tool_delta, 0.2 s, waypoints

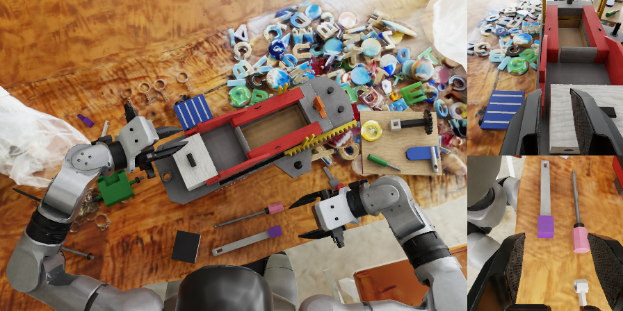R 123 779 54, -79 57 -22, -31 -8 95, 49. L -95 709 198, 83 41 38, 42 0 -91, 21. Camera 846, 0 97 23, 100 0 0

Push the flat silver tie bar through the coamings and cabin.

R497496510504503504501 L503501501499501501501
